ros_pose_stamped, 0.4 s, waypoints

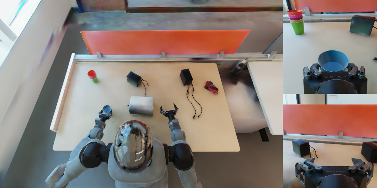R 427 -216 193, 96 16 -24, 16 -99 1, 102. L 424 305 61, 87 -8 -48, -9 -100 1, 75. Camera -87 -39 1366, 46 3 -89, 1 -100 -2
right_pose: {position: {x: 0.4272, y: -0.2163, z: 0.1926}, orientation: {x: -0.785, y: -0.068, z: -0.614, w: 0.046}}
right_gripper: {position: 0.1018}
left_pose: {position: {x: 0.4242, y: 0.3054, z: 0.0611}, orientation: {x: 0.860, y: -0.035, z: 0.508, w: 0.029}}
left_gripper: {position: 0.0750}

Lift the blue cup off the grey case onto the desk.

left_pose: {position: {x: 0.4252, y: 0.3053, z: 0.0610}, orientation: {x: 0.859, y: -0.034, z: 0.510, w: 0.029}}
left_gripper: {position: 0.0663}
